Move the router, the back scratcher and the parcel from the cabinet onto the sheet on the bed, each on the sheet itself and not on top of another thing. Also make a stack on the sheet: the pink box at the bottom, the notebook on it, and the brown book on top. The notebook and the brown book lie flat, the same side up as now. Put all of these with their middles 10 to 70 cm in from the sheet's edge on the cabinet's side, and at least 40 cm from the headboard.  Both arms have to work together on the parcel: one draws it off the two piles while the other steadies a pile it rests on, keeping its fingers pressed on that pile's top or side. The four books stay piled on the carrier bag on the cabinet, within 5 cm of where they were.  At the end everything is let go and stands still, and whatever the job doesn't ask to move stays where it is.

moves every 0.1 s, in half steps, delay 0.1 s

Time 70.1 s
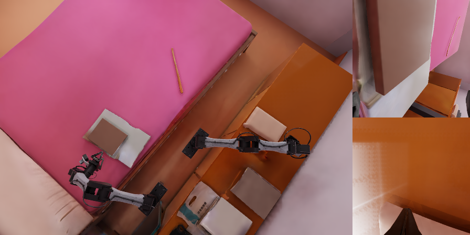C579 R692835274546582535450557435000 L370852250541553574524415547098

hold
hold
L500496503
L500496503
L501496502
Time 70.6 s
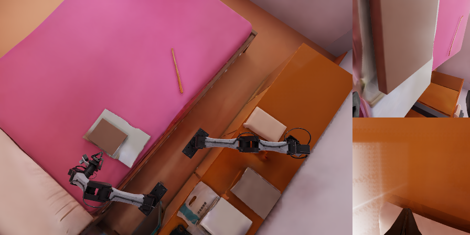C579 R692835274546582535450557435000 L370852250541554574525416548098

hold
hold
hold
hold
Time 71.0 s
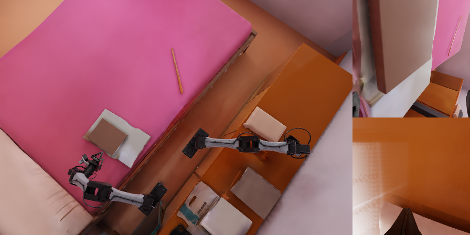C579 R692835274546582535450557435000 L370852250541554573525416548098

hold
R501508502500502500526
R503514500503504500526
R504532502503504503518
R506546501503504503500
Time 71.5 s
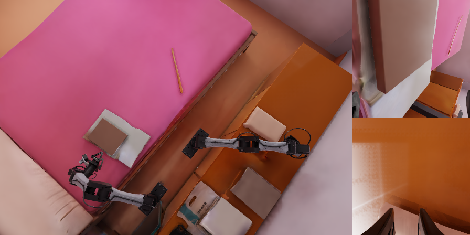C579 R692835274546581535449557435025 L370851250541554573525416548098

R506560501501504504500
R503576500502502506500
R497590503502502512500
R493594504500502513500
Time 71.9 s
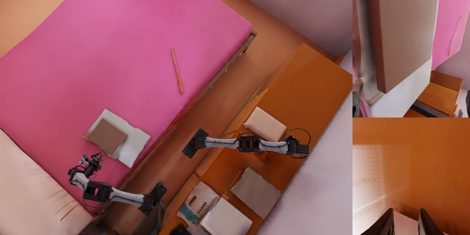C579 R693838274547581535449558436025 L370851250541554573525416548098

R486578509500500513500
R485554510499498511500
R483538511499498511500
R477538516499496514500
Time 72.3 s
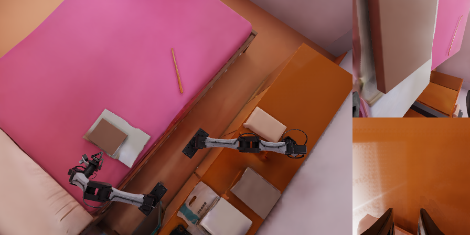C579 R692845274544583535446555436025 L370851250541554574525416548098

R471538521497494515500
R469538528497494515500
R466540534498490517500
R462540536498490517500
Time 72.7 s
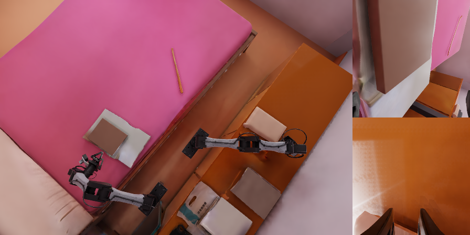C579 R690845275542584535445554436025 L370851250541554574524416548098

R454542545498488520500
R448542553498486523500
R440544562499484527500
R429546571500482531500
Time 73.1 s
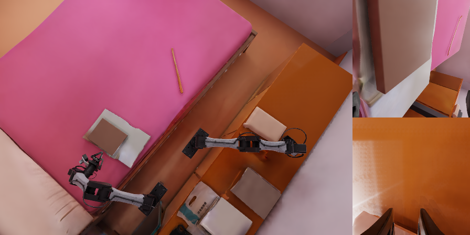C579 R690845275542584534447553434025 L370851250541554574524416548098

R421546581501480536500
R412546588503478539500
R404544597507478543500
R395546605508478548500
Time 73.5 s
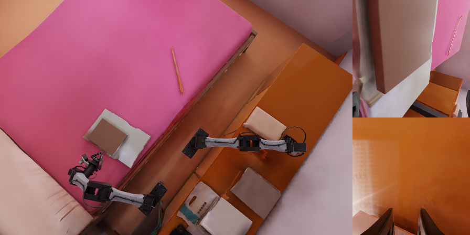C579 R690845275541586531449549430025 L370851250541554574524416548098

R398546600510480546500
R394546601511480548500
R399548594513482547500
R394548598514482548500
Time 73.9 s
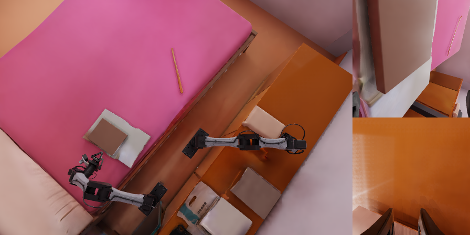C579 R687845278537588530450546427026 L370851250541554574524416548098

R399550594513484547500
R390550599514482551500
R393550596514484548500
R396550591515484547500
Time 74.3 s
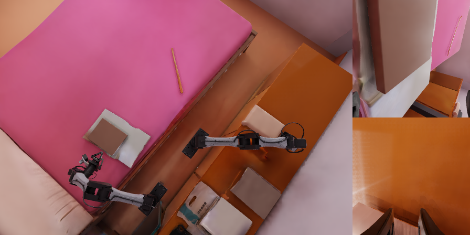C579 R686844280534589530450544425026 L370851250541554574524416548098

R390552596515484550500
R395554592514486548500
R395554589514486548500
R398554587515486547500
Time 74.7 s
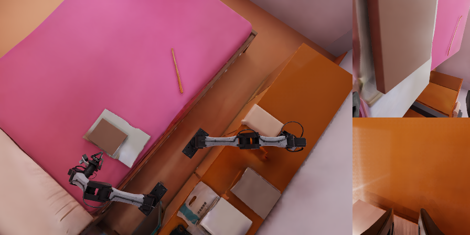C579 R684844281533590530450543425026 L370851250541554574524416548098

R392554592515486550500
R392554592515486550500
R392554592515486550500
R395554589515486550500
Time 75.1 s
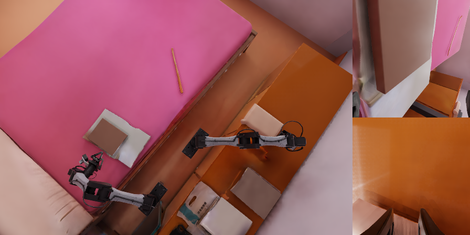C579 R684844282532590530450543425026 L370851250541554574524416548098

R397554585515486547500
R387554593514486551500
R394554585514486548500
R391554585514486551500
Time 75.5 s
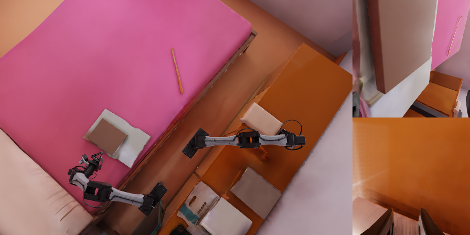C579 R681844284529591531450541424026 L370851250541554574524416548098

R388554584515488553500
R387552583513488554500
R392552576512490552500
R404550563513490547500
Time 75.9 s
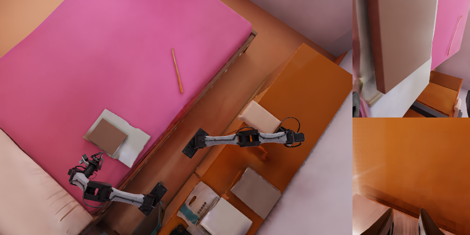C579 R677844289522592532449539423026 L370851250541554574524416548098

R423548551512492539500
R452544527512498527500
R472544510511500517500
R477544506511500514500
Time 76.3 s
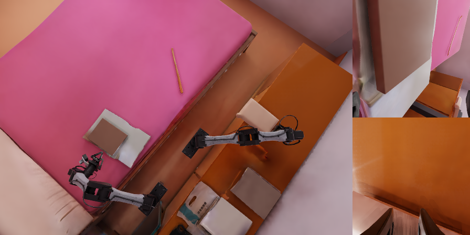C579 R674844292517593533449537423026 L370851250541554574524416548098

R487542500510502510500
R492538494508502506500
R498534488507504505500
R500532484505504503500
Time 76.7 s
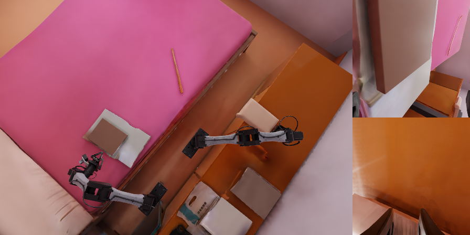C579 R675846293518591536449541424026 L370851250541554574524416548098

R503530482
R506530479503504500500
R509528477
R513526471500506497500
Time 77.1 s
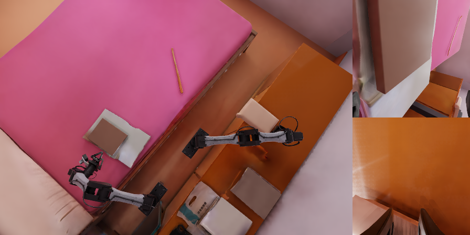C579 R676846293519591538449542425026 L370851250541554574524416548098

R516522469500506497500
R513524471500506497500
R511522475
R511522475
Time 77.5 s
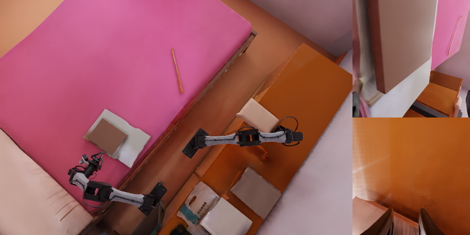C579 R676847293519590539449543425026 L370851250541554574525416548098

R510520474
R510520474
R510520474
R508518475
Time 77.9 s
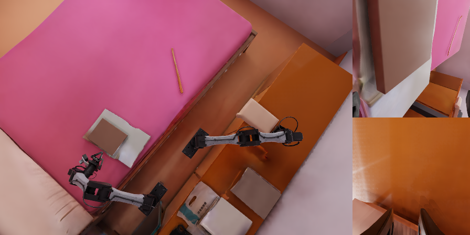C579 R676848293520590539449543426026 L370851250541554574525416548098

R506510482
R505502491
hold
hold
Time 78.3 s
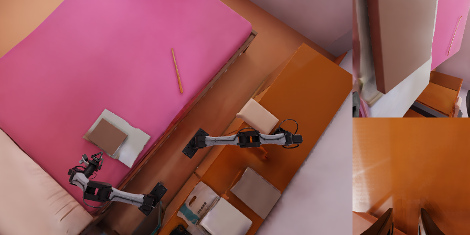C579 R677849290521590538448544427026 L370851250541554574525416548098

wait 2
R502496496
R506492492
R516474484501502494500
R521456478500504490500
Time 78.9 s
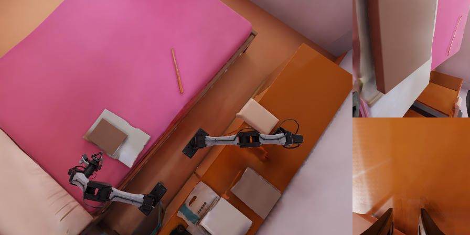C579 R680848290523589538449545427026 L370851250541554574525416548098

R515426477498506488500
R516388479500506484500
R501368502493504485500
R488350523487500487500
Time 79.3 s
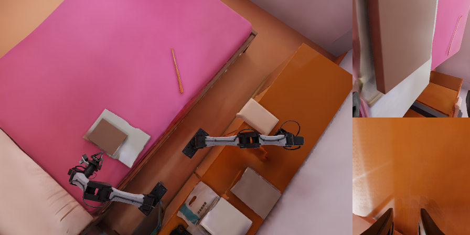C579 R680847287524590538447544428026 L370851250541554574525416548098

R466366541479496494500
R446400557474490503500
R433438566472488510500
R423458561470488514500
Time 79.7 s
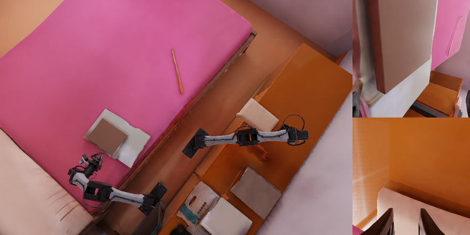C579 R676831294525592529451538422026 L370851250541554574525416548098

R419460549469488515500
R427448537468490511500
R428438536467488507500
R421438536464486506500
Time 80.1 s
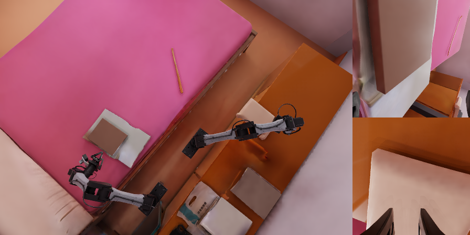C579 R665831303514598517455522413026 L370851250541554574525416548098

R425440531468486505500
R424442534466482502500
R423444532463482502500
R435448522466484500500
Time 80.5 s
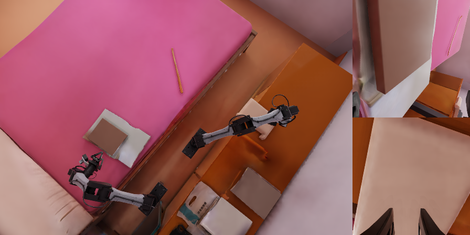C579 R655828310509599505463508408026 L370851250541554574525416548098

R438446528465482495500
R436446532462478492500
R451448519470484491500
R450448528469480487500
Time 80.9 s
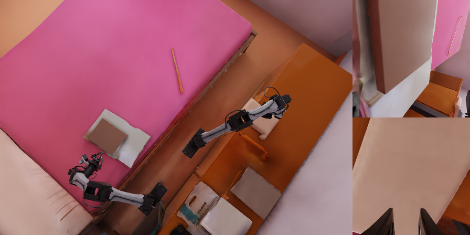C579 R646826318509599490474492404026 L370851250541554574525416548098

R450448528464478485500
R445452530459474482500
R442452543458470480500
R441458538457470479500
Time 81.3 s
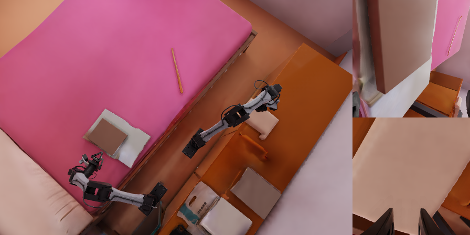C579 R636825327516595474490475404026 L370851250541554574525416548098

R447458530457470476500
R451464519457472476500
R458464519458472475500
R464466519459472472500
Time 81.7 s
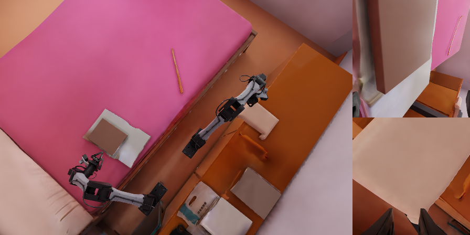C579 R628826334526588460504458409026 L370851250541554574525416548098

R467468520459470472500
R469478515457470473500
R472486513456470474500
R476496509456470474500
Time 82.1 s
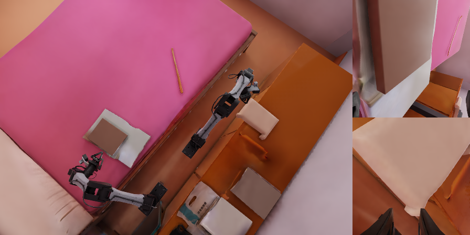C579 R620826340543575450515439422026 L370851250541554574525416548098

R479506507451470475500
R481516502450470477500
R483518504450470477500
R484516500450470477500
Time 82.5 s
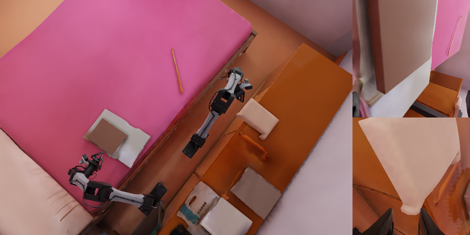C579 R615830342555562444520425437026 L370851250541554574525416548098

R488514502451470475500
R490516498451468475500
R493518498450466477500
R496522498452466477500
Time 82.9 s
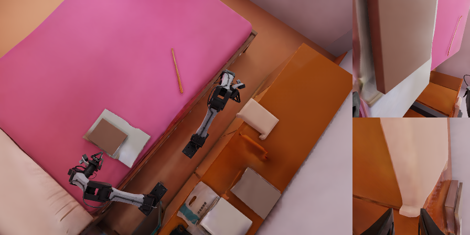C579 R612837341569542441521410461026 L370851250541554574525416548098

R499524506457466476500
R502512506468472480500
R502508509473474480500
R502502509478476482500
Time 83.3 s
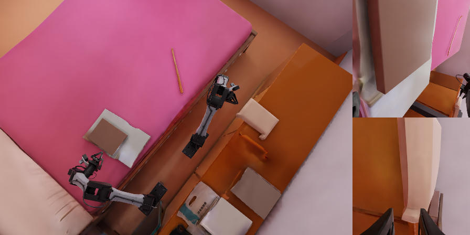C579 R611843341577528443519404478026 L370851250541554574525416548098

R502504509479478484500
R499506508479480487500
R499504508480482488500
R499498508484484490500
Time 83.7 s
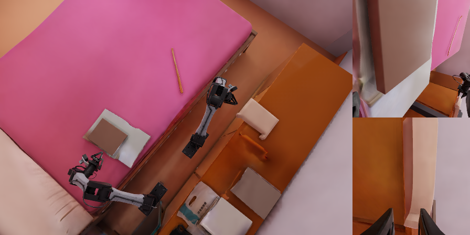C579 R611846341583519448515402487026 L370851250541554574525416548098

R498498507487484490500
R496498508485484491500
R498500510485484491500
R497496513486486493500
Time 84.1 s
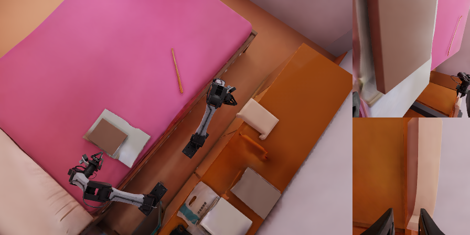C579 R611848341585516450513401490026 L370851250541554574525416548098

R498494510488488495500
R496490508489490496500
R498488507489492496500
R498488507489492496500
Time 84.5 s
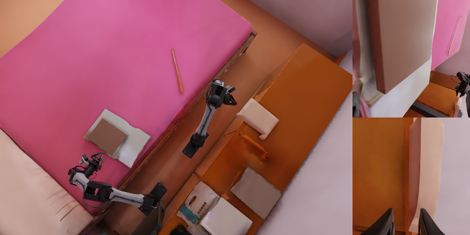C579 R611849341586514452512401491026 L370851250541554574525416548098

R496486508489492496500
R498488507490494498500
R498490504493496498500
R500492503
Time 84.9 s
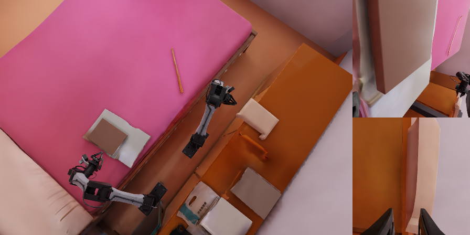C579 R610848342588512454510401495026 L370851250541553574525416548098

R500496500
hold
hold
hold
